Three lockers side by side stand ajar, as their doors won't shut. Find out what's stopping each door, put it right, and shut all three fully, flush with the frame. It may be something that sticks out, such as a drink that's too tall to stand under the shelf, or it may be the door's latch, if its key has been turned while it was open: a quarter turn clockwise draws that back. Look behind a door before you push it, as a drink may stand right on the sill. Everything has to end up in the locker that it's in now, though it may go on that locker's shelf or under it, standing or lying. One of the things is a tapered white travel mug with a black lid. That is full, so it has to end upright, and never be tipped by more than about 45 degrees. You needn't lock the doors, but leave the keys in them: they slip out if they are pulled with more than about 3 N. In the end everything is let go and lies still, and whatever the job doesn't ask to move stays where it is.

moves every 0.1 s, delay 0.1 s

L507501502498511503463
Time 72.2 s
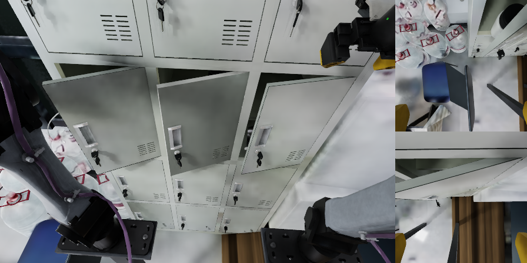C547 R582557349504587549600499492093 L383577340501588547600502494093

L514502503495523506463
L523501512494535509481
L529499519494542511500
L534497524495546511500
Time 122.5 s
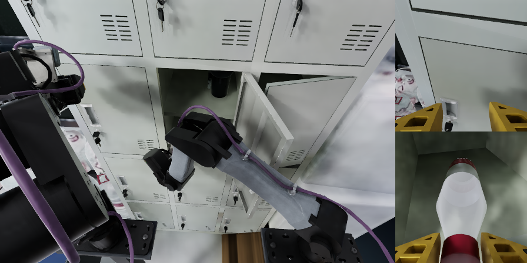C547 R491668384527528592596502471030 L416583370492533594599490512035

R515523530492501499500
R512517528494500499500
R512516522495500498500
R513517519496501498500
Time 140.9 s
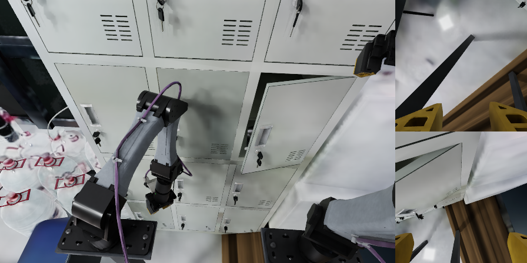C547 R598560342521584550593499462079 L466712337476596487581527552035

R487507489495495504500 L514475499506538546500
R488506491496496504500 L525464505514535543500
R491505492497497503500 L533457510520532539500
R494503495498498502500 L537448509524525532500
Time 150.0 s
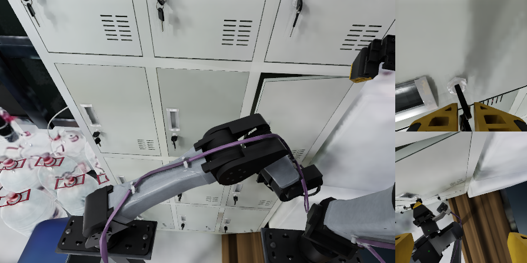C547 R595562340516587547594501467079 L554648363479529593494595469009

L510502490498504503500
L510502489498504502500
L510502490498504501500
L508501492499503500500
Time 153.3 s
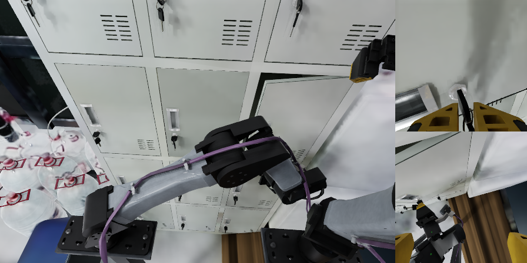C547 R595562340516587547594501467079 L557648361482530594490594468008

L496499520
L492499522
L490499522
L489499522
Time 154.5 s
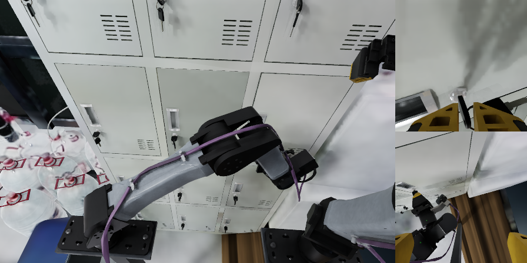C547 R595562340516587547594501467079 L556648372484531594493594468008

L488502506501498503500
L488502506501498503500
L489502505500498503500
L490502505500498504500
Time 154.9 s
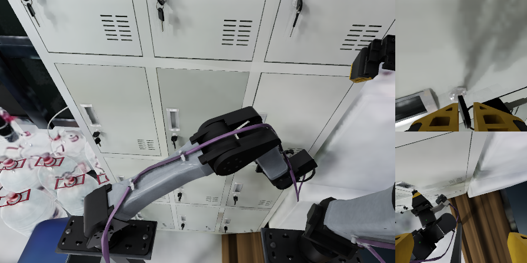C547 R595562340516587547594501467079 L556648372484530594493595468008

L491501504500498503500
L491501504500498503500
L492501504500498503500
L492501503500498503500
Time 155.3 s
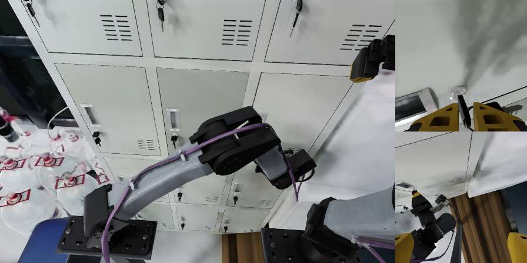C547 R595562340516587547594501467079 L556648372484530594492595468008

L493501503500498502500
L493501503500498502500
L493501502500498502500
L494501502500498502500
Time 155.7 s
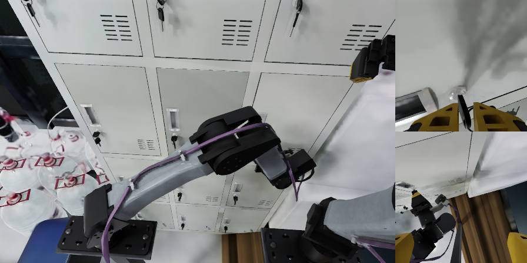C547 R595562340516587547594501467079 L556648373484530594492595468008

L495501502
L495500502
L495500502
L496500502
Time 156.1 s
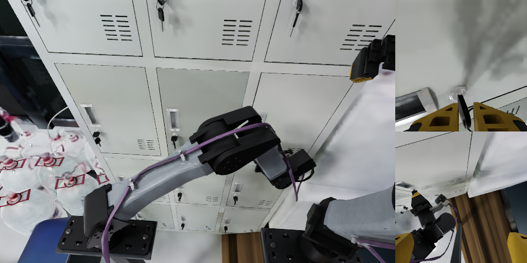C547 R595562340516587547594501467079 L555648373484530594492594468008

L496500502
L496500502
L496500502
L496500502
L496500502
L496500502
L496500502
L496500502
L496500502
L498500501
L499500500500500500500
L499500500500500500519
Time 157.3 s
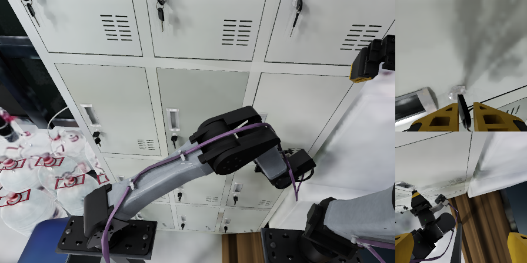C547 R595562340516587547594501467079 L555648373484530594492594468008

L499500500500500500519
L502500498500501500510
L516500488499505497500
L522500486499506496500
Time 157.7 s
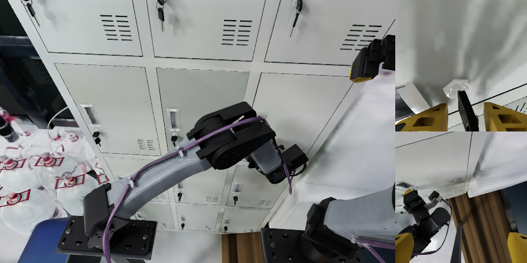C547 R595562340516587547594501467079 L549648377477529593490594468026

L520500487499506496500
L518502484498504498514
L515504483497502501514
L513503482497500501508
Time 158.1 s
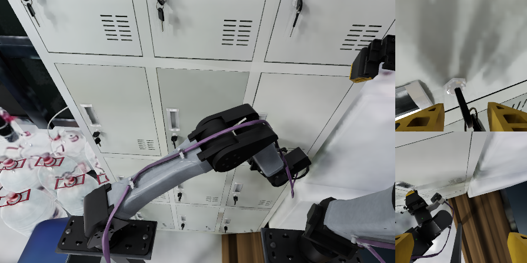C547 R595562340516587547594501467079 L552648373479529593488594468039

L510503482
L509504476499499503500
L510505470499499505500
L509503468501501507521
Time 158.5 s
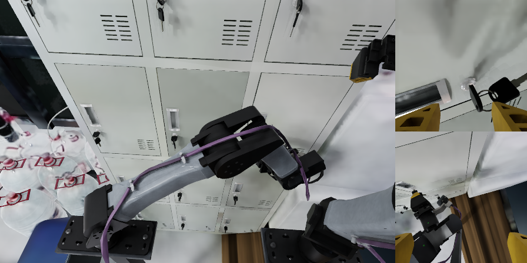C547 R595562340516587547594501467079 L559642367481530593493594468039

L505505468501501510521
L496513474500501511511
L495513482500501510500
L492516491500500508500
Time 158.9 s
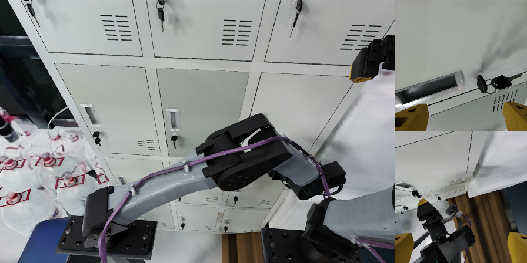C547 R595562340516587547594501467079 L564638359483529594490595469060

L492517496500499507500
L493518498501499506500
L494517498501499505500
L494518498500500505500
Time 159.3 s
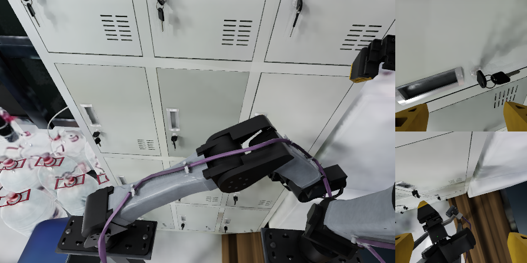C547 R595562340516587547594501467079 L563637358483528594488595470060

L494519498500500505500
L495518498500500505500
L496516498500500504500
L498508499
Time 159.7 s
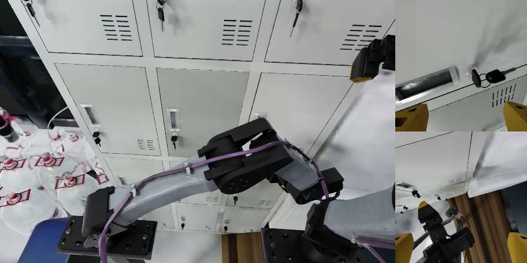C547 R595562340516587547594501467079 L561642358481527594484594470060

hold
L503495500
L503495500
L502495500
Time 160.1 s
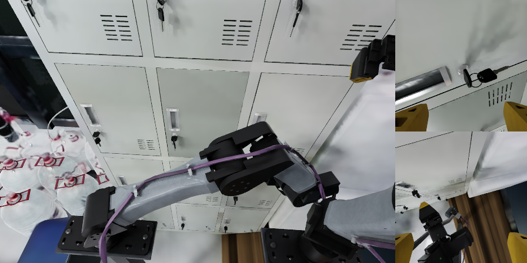C547 R595562340516587547594501467079 L561643358481527594483594470060

L501496500
L500497500
L500497500
L500497500
L500497500
L500497500
L500497500
L500497500
L500497500
L500498500
L500498500
L500498500
L500498500
L500498500
L500498500
L501498500
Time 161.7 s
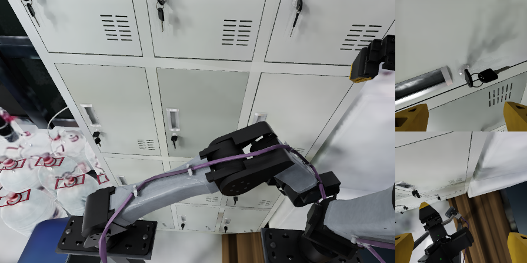C547 R595562340516587547594501467079 L561643358481527594484594470060

done
